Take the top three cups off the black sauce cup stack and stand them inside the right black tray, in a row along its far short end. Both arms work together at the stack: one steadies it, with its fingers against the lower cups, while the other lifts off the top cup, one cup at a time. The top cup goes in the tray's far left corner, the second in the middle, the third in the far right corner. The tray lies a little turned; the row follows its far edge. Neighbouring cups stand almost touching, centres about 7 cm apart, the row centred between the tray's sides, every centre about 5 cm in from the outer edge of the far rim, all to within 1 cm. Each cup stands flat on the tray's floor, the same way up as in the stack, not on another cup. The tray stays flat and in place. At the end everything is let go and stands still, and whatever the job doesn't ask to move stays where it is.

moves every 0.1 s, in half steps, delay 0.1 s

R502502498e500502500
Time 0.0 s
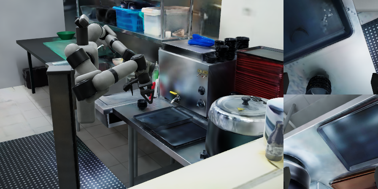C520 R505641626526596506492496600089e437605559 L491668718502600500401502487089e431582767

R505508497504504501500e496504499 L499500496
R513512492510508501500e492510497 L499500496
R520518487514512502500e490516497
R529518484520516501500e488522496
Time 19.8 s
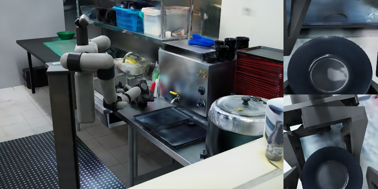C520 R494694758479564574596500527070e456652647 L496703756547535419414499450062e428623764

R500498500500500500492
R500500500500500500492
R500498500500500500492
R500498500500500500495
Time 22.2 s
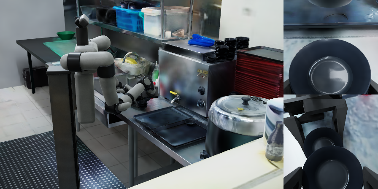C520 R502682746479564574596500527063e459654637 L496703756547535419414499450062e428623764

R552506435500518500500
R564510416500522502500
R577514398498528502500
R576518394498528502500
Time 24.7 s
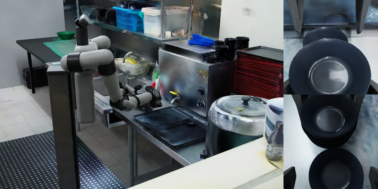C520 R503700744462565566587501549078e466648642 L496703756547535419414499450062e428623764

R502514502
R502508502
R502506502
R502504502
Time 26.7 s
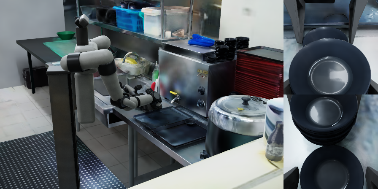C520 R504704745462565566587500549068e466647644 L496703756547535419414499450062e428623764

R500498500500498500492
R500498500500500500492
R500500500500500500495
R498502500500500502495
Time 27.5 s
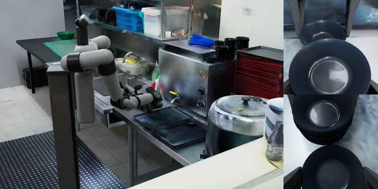C520 R505700744463565566587499550063e466648642 L496703756547535419414499450062e428623764

R520450462
R525452455
R520464458
R517474464
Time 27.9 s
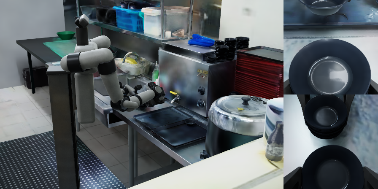C520 R509689737463565566587498550063e467648636 L496703756547535419414499450062e428623764

R507488481
R503496492
hold
hold
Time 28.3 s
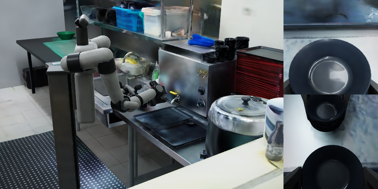C520 R510688735463565566587499550063e468648633 L496703756547535419414499450062e428623764

R513498482500508502500
R527498465500514502500
R554500435500528502500
R565506414500536502500
R577508398500544502500
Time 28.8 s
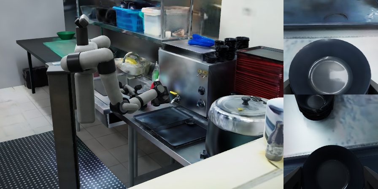C520 R518686726471565571592499538063e466650628 L496703756547535419414499450062e428623764

R580508394500546502500
R580506394500548502500
R579504396500548502500
R579504396500546502500
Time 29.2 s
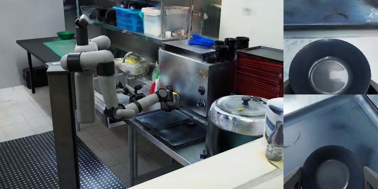C520 R538686702499565576600500501063e461654619 L496703756547535419414499450062e428623764

R581502396502546500500
R581502396502546500500
R581504400502544500500
R583518427502536500500
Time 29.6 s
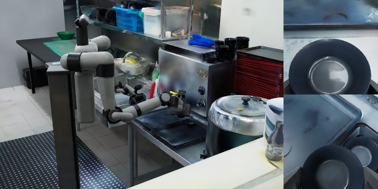C520 R556686680524565573595499469063e460655617 L496703756547535419414499450062e428623764

R587530454502528500500
R574544492502512502500
R566538516
R549526523
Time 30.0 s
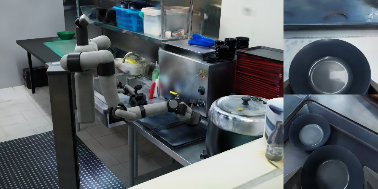C520 R570696674531565569591502458063e466651622 L496703756547535419414499450062e428623764

R535520521
R522516513
R517514508
R511510508
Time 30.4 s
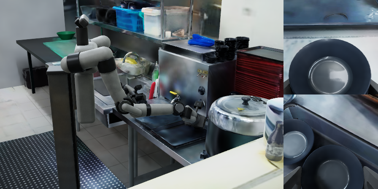C520 R575700677531564570591502458063e473646626 L496703756547535419414499450062e428623764

R509508505
R505502505
R504498503
R504498503
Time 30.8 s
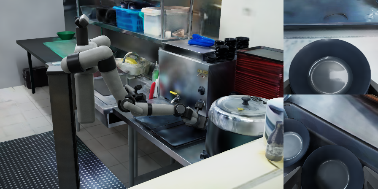C520 R576701678531564570591502458063e475644627 L496703756547535419414499450062e428623764

hold
hold
hold
hold
hold
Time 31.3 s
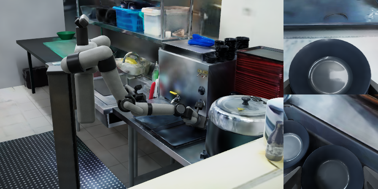C520 R576701678532564570591501458063e475644627 L496703756547535419414499450062e428623764

hold
R500502500
hold
R500504500500500500514
R500504500500500500506
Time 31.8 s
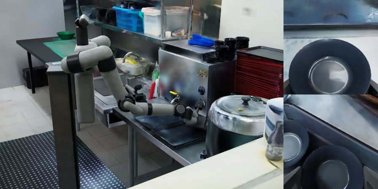C520 R576701678532564570591501458065e475644627 L496703756547535419414499450062e428623764

hold
hold
R500478500
R498458500
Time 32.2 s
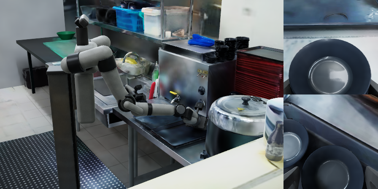C520 R576701678532564570590501457069e474645627 L496703756547535419414499450062e428623764

R477438519500494500500
R454434536500490500500
R420464565502482502500
R400494581501478506500
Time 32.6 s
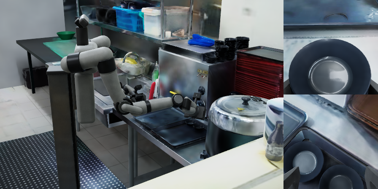C520 R571685686530563572593497464069e470648625 L496703756547535419414499450062e428623764

R391510587499476506500
R393506586499476504500
R399498585500476502504
R397498586499476504505
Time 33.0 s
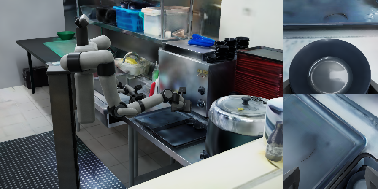C520 R550685705515564576598498481070e463653626 L496703756547535419414499450062e428623764

R397500586499476504505
R397498586499476504500
R398494589500476502500
R400488593502476502500
